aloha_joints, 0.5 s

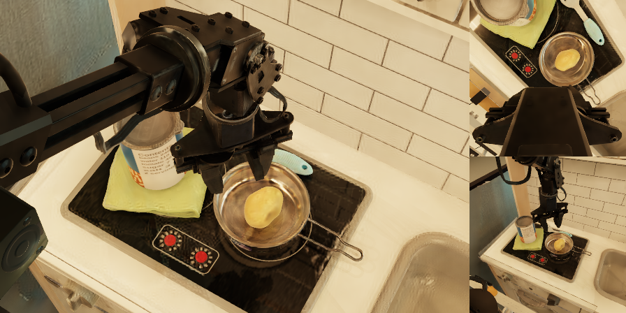R joints 0 3 28 1 57 -53, 275 -6 140, 1 1 -100, 79 -62 0, 29. Camera 21 -169 651, 44 28 -85, 54 -84 0
[-0.002, 0.046, 0.496, 0.012, 0.993, -0.920, 0.57]

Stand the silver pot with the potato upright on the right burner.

done
